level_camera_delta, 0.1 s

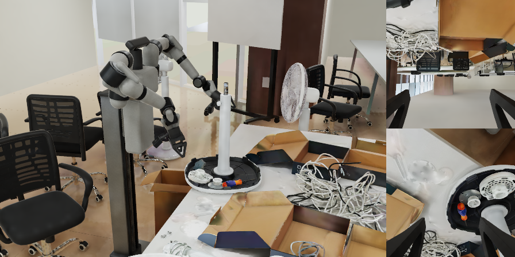R -54 722 1657, 28 96 7, -23 0 97, 59. L 216 656 2127, 75 57 -33, 41 0 91, 89. Camera 965, 0 34 94, 100 0 0

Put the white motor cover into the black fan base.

done
